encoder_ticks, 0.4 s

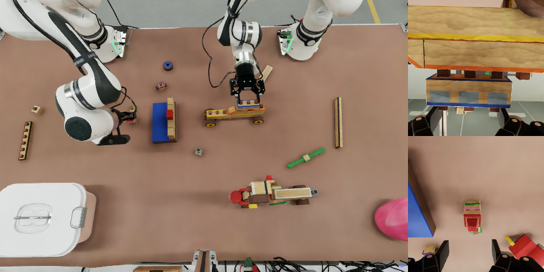R joints -5 25 26 -113 0 106 18, 420 -335 109, -54 -3 -84, 7 -100 -1, 63. L joints -73 25 2 -147 107 92 7, 394 198 163, 100 4 2, -4 100 -2, 77. Camera 830 28 933, -35 -2 -94, 0 100 -2
1989,2336,2346,767,2046,3250,2257,63,1216,2328,2070,378,3264,3094,2128,77

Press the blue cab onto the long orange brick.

1989,2336,2346,767,2046,3250,2257,64,1220,2373,2061,383,3259,3106,2120,37
